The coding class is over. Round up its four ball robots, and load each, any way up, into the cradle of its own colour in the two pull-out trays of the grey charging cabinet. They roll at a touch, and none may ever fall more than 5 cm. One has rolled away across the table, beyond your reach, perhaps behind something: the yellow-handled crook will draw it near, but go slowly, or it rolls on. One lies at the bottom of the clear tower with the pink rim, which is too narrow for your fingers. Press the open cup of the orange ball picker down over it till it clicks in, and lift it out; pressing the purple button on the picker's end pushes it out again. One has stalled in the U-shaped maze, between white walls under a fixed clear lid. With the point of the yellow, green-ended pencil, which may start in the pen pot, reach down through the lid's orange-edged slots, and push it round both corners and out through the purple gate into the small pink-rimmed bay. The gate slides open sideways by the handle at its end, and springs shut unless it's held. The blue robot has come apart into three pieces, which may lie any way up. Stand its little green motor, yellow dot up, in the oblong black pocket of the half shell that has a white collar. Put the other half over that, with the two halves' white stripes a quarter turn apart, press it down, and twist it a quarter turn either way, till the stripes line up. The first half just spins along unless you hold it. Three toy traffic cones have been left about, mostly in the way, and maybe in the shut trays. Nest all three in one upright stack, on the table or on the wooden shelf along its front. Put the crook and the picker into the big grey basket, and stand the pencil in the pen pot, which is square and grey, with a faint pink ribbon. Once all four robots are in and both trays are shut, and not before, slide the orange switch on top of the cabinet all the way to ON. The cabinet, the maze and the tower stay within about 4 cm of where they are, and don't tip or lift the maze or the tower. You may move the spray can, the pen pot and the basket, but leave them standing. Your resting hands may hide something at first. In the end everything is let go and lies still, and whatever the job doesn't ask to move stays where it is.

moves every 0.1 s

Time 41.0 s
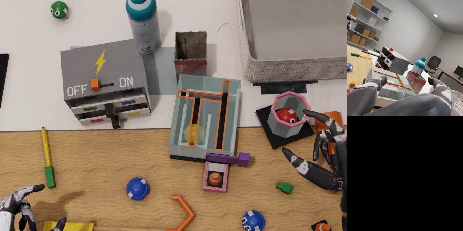C567 R542677312411488544545453576066e569703211 L436675281595484528468439573060e418701183

R496495497502501490472
R490491494504502480472
R484493489510501473489
R480499486513500469500
R476510485515499469500
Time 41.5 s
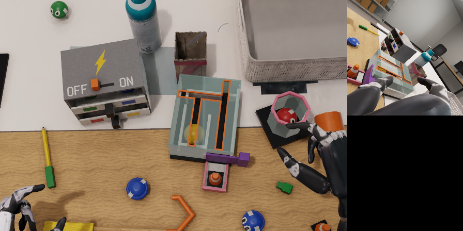C567 R535676308415518549523429566038e574702211 L436675281595484528468439573060e418701183

R474515484516498469500
R473524485516497470500e520493497
R474525485517496471500e524491500
R476527486517495470500
R479526489518495470500
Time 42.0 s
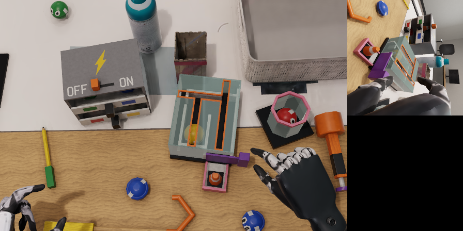C567 R523686302431544558476411540038e581699210 L436675281595484528468439573060e418701183

R479525491518494471500e518490512
R479525492518493471500e519488516
R483522495519494470500
R485519497519495471500
R486516498520494472500
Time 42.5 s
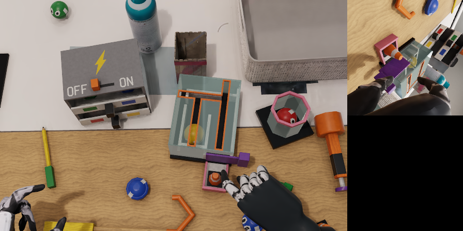C567 R514697298452554569430429507038e586696215 L436675281595484528468439573060e418701183

R486514498520493473500
R489512500519494473500
R491510501519495474500e511487523
R493508503517495476500e510486523
R494505504516495478500
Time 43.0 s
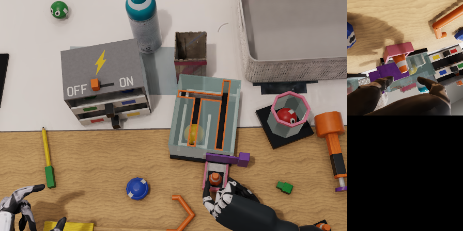C567 R509703298469547582406470482038e590691223 L436675281595484528468439573060e418701183

R497503504512497483500
R497503502508497486500
R499503502505498490500
R499502502504499493500
R500502502502500496500e504494508
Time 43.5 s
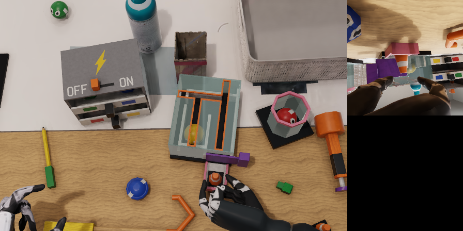C567 R508704298474542587403490476038e591689227 L436675281595484528468439573060e418701183

R500502501e504494506
R502500502
R502500503
R501501502
hold
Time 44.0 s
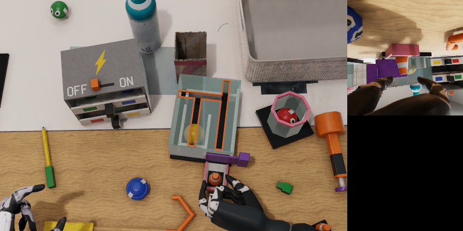C567 R508704298474542587403491476038e592687229 L436675281595484528468439573060e418701183

hold
hold
R499506504
R499510506
R499511507
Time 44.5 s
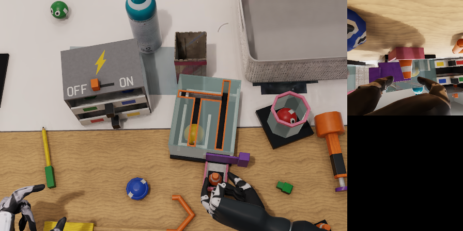C567 R509707300476543587403491477038e592687229 L436675281595484528468439573060e418701183

R496509505
R496507504
R497507504
R497507504
R497506504
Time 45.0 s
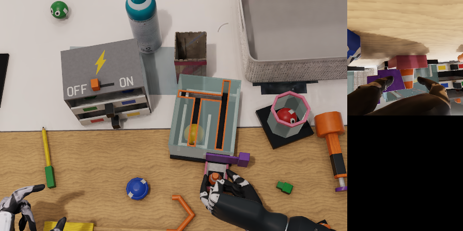C567 R509710303476543587403491477038e590688230 L436675281595484528468439573060e418701183

R497505502
R497503501
R497502500500499500469
R498501500501499500469
R498501500501499500491
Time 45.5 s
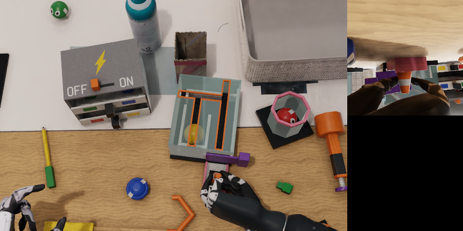C567 R508711304475542587403491477016e589689231 L436675281595484528468439573060e418701183

R499502499
R499502499
R499502499
R499502499
hold
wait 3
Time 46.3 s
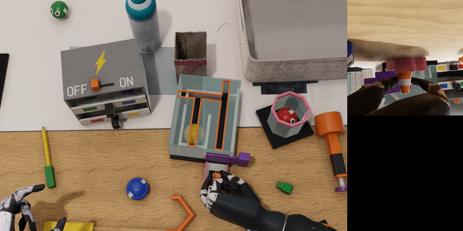C567 R508711304475542587403491476015e589688231 L436675281595484528468439573060e417700183

R504485498 L495511499493501506481
R508469497499500501490 L491523498485503513481
R527465488499497502490 L487532496479504519492
R545468480499494503490 L485536495476505521500
R560479478499496500490 L484537495476505521500
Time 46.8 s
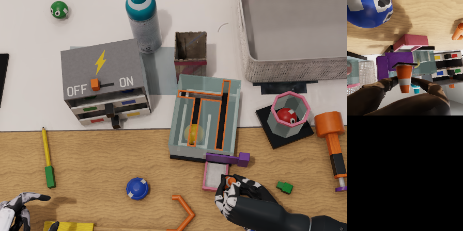C567 R517699298468543584405487470015e600681228 L431688281596514523485458589042e405693182

R565484478500497499490 L484536496476505522500
R565490477500497499490 L484536497476506521500
R566494478500498498490 L484535497476506521500
R565501476499498497490 L486528499481504518500
R564507475499498496490 L489521500486503514500
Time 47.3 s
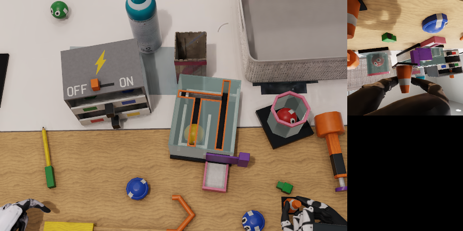C567 R544695285460543581408487462015e617666213 L424706279586551504500493600042e390683187

R550510480500500497490 L494513500491503509500
R535511485500501497490 L496509501493502506500
R522508489 L497505501496501503500e501503506
R516505492500499500490e500504486 L498502501e505506502
R512502496e498506488 L499499502
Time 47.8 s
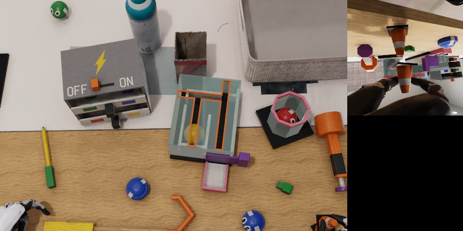C567 R557699279460543581409490460015e621661205 L423709279582557497503501600042e388681191

R509502498 L501500501
R502502497
hold
R500498501
R500498501
R500498501
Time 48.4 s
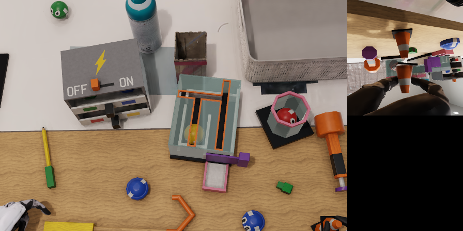C567 R559700278460544581409489461015e621662204 L423709279582557497503501600042e388682191

hold
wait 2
R499506499499500500490
R498513499
R498511499
R498510499499499500490
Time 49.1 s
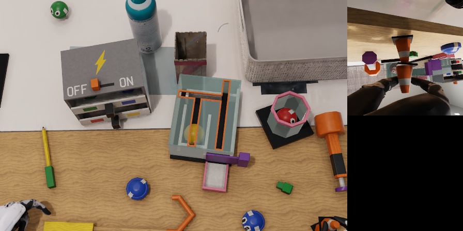C567 R559703278461545580408489461015e619665204 L423709279582557497503501600042e389682191

R499510499
R499510499499499500490e494511498
R499505500e495509497
R499505501
R500508499499500501490
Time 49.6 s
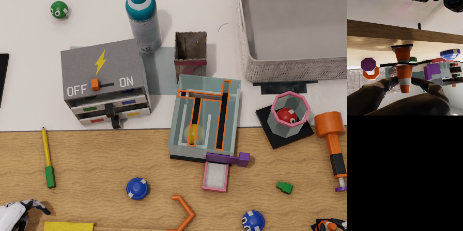C567 R558707278459545579409489460015e618668204 L423709279582557497503501600042e388682191

R499508499
R499508499
R499506499
R500506499
R500505499
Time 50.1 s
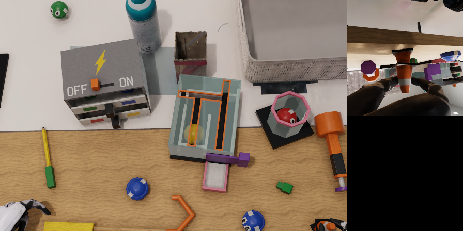C567 R558708278459544580409488460015e617670204 L423709279582557497503501600042e389682191

R500504499
R500504499
R500504499
R500504498
R500504499
R500503499
R500503499498500499526
R500503498498500499526
R500503498498500499516
R501497502501500501505
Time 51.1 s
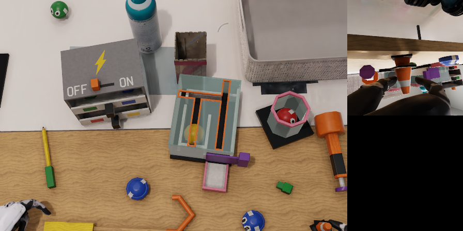C567 R558710277459546579409488460029e616670204 L423709279582557497503501600042e389682191

R501497502
R501497502
R500498500
R499498500
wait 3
L503505500
L506508500
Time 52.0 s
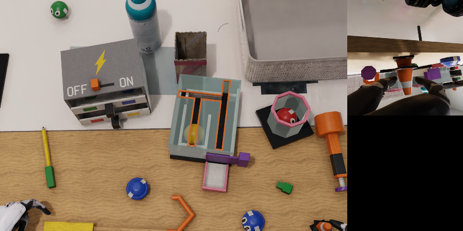C567 R558710277459547579409488460029e616670204 L423710279582558497503501600042e389682191

L507509500
L506508500
L505507501501500500500e512511499
L505506501e513512499
L506506501
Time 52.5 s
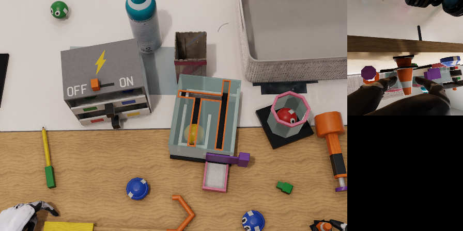C567 R558710277459547579409488460029e616670204 L426714279582558497503501600042e393686190

L504504501
L502503501
L502503501
L502502500501500499468e508507500
L502501500501500499468e507506499
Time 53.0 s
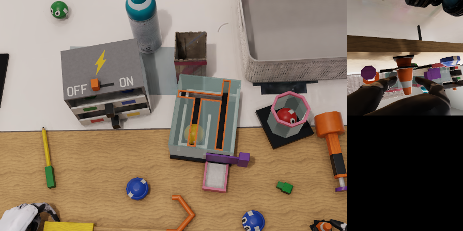C567 R558710277459547579409488460029e616670204 L427715279582557497504500600021e395688190

L501500500500500499488
L500500500500500500494
L500500500500500500494
L500500499500500500494
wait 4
R502485496 L500490501
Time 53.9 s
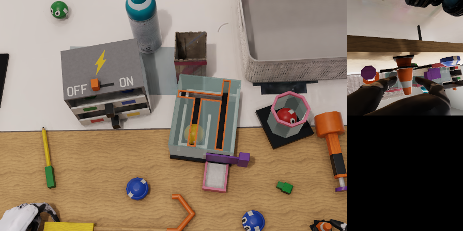C567 R558709277459546579409487460029e617669203 L427715279582557497503500600019e395689190

R505470492500501500500 L500480501
R506478493 L501480501
R505495495 L500484502
R502503497 L500489501e506506503
R501504498 L501490500e509508503
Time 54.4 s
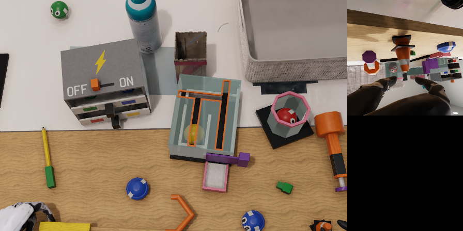C567 R559701276459545580409488460029e620664201 L426709279582558496504501600019e394688191

R500503499 L501489503
L502491502
L500494502
L500497501e504504502
Le505504501
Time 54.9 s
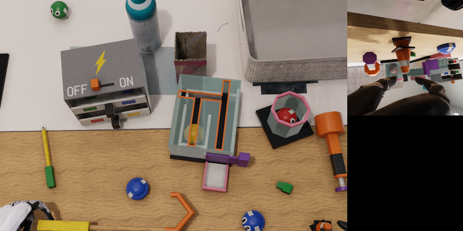C567 R559702276459545579409488460029e620664201 L427707279582557497504501600019e396689192

L501498501
L501498501
hold
hold
hold
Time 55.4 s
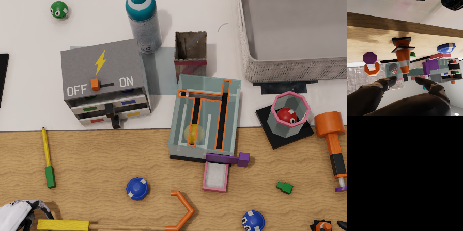C567 R559702276459545579409488460029e620664201 L427706279582557497503500600019e397690193

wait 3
L490484514506495496490
L479468528511490492490
L471460538514487491490
L470460541513486492490e510510529
L471463543511484493490e513511537
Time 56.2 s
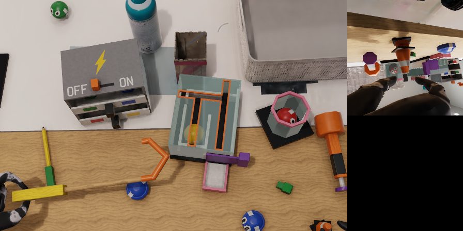C567 R559702276459545579409488460029e620664201 L417691293586546521485484598019e400692201

L473463545510484493490
L474467548508483494490
L473469551506481495490
L479473555504480493490e557510586
L484474560504480492490
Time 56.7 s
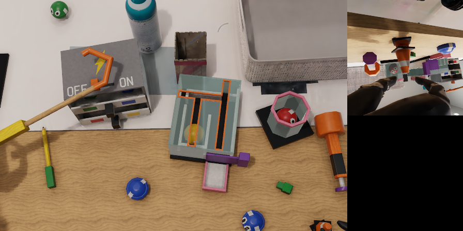C567 R559702276459545579409488460029e620664201 L402681316575541552452479585019e416696228

L490483563501479494490
L491491564497478496490
L500504564493477496490
L507512564490477497490e567454571
L516520559489480496490
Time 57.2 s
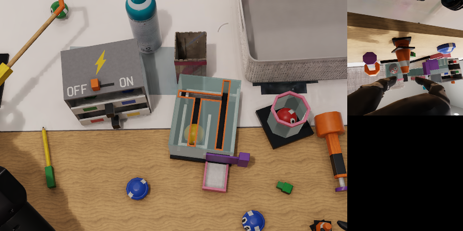C567 R559702276459545579409488460029e620664201 L394686342545551573419490557019e442684260

L523523556489483496490
L522523541492489497490
L523521531496494495490
L511519516498497497490
L504516507
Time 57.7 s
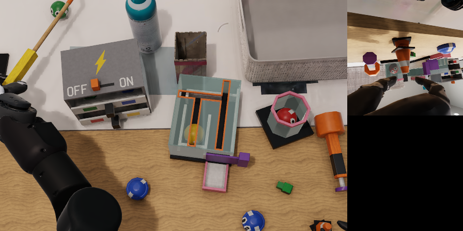C567 R559702276459545579409488460029e620664201 L402699355536559573410499545019e456666274

L498512501
L495510500e500494503
L496508500e502491505
L500503502
L502498503
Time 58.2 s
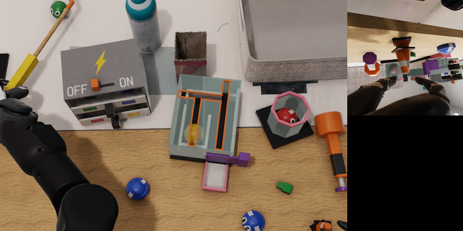C567 R559702276459545579409488460029e620664201 L400703355535559573410500543019e456665275

L500498503
L499498502
L499498502
L500498502
L500498502
L500498501
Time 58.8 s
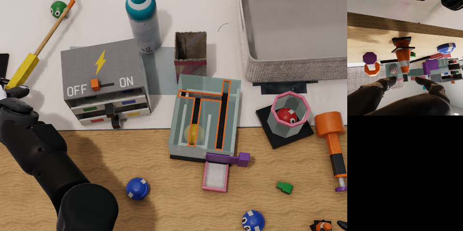C567 R559702276459545579409488460029e620664201 L401703355535559573410500544019e456665275

hold
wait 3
L498509501
L496519502501500500490
L496525499
L496528495
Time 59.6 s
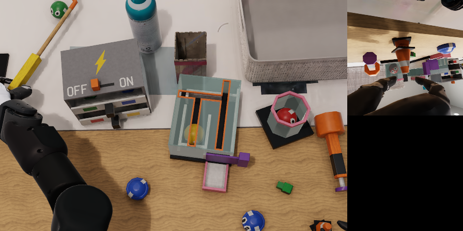C567 R559702276459545579409488460029e620664201 L400708357535558574410497544019e454666275

L497518492e500501499
L498508490e507498501
L499499489
L499497489500500499490
L501500487
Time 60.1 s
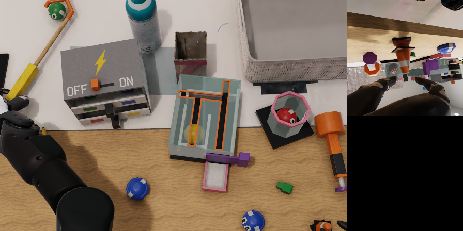C567 R559702276459545579409488460029e620664201 L398710352535558574410498544019e455667274

L499501485498500499490
L498501483e512498500
L498501483e512498500
L500499483499499498490
L500499483
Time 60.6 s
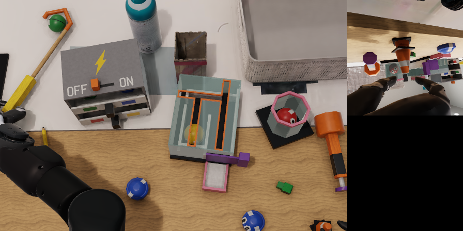C567 R559702276459545579409488460030e620664201 L397710345535559572410499544019e460667273

L498499482
L498500481499499499490
L498501481
L498501481498499499490
L498502480
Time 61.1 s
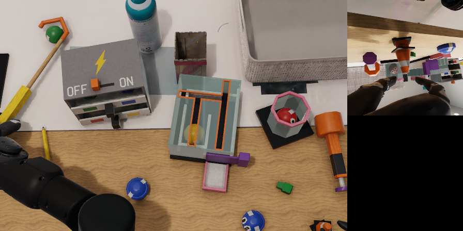C567 R559702276459545579409488460030e620664201 L396708337536560572410500544019e463669272

L498502480
L499501481498499499490
L499501481
L498500481
L498501480498500499490
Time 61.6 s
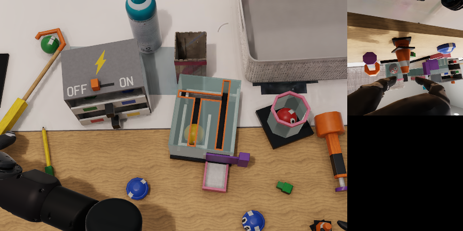C567 R559702276459545579409488460030e620664201 L395707329536561571410502544019e466670270

L498502481
L498502481
L498502482499499499490
L498501482
L499501483
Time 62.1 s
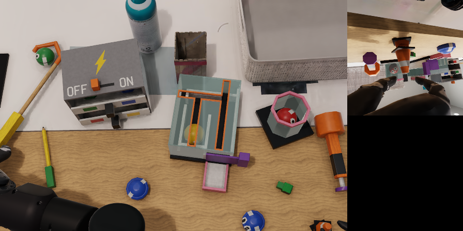C567 R559702276459545579409488460030e620664201 L394707321536562570410503544019e467672269

L499500484499499499490
L499501484
L499500484
L499500484499499499490
L499501485e499511492
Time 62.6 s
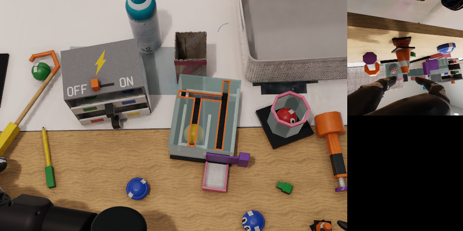C567 R559702276459545579409488460030e620664201 L393706315536562569410504544019e467674267

L499501486e498513491
L498501485498499499490
L498502484
L498501486
L498500486
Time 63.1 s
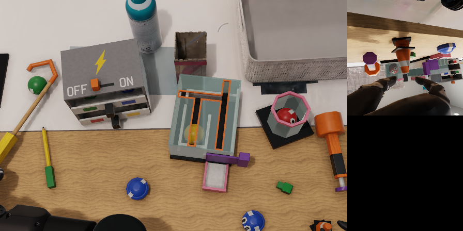C567 R559702276459545579409488460030e620664201 L392706309536563568410506543019e467677265

L498500487e497511491
L498500487e496512490
L497501487498499500490
L497501487
L497500488
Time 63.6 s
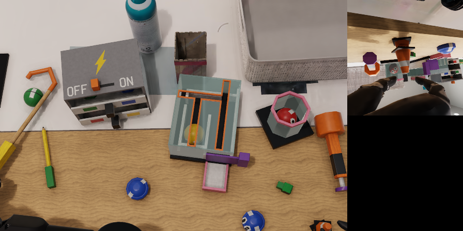C567 R559702276459545579409488460030e620664201 L392706305537564567410506543019e466680262

L498500488
L498500489e496509493
L498500490e496509492
L498501489499499499490
L497500490
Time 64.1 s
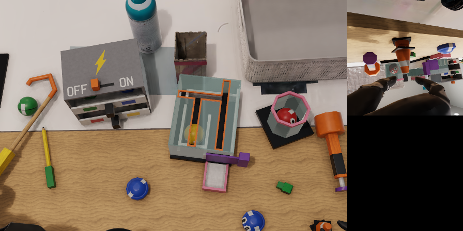C567 R559702276459545579409488460030e620664201 L392706301538565566410507544019e465683260

L497499491
L497499491
L497500491499499500490
L498500492
L498500492
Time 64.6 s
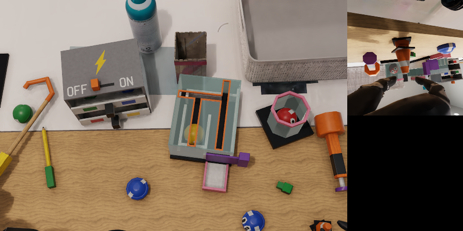C567 R559702276459545579409488460030e620664201 L391705298537565567410507543019e465684259

L498500492e495507494
L498500492e495507494
L497500492
L497500492
L498499493
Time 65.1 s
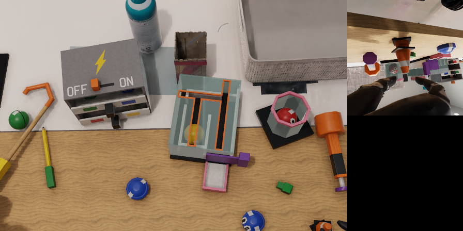C567 R559702276459545579409488460030e620664201 L391705295537565566410508543019e464685258

L498499493
L498500495
L498500496
L499500497
L499500498
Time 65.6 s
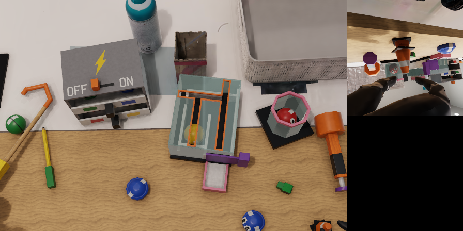C567 R559702276459545579409488460030e620664201 L391705295537565566410507543019e463686258

hold
L499500498
hold
hold
hold
